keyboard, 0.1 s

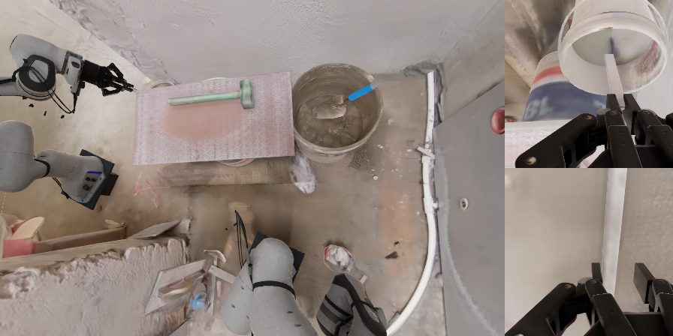R 154 1139 -353, 0 100 1, -81 -1 58, 39. L -671 837 486, 60 80 -10, 15 1 99, 12. Camera 1149, -20 97 17, 98 20 0

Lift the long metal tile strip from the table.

R> x1 L> d5 f11 x12
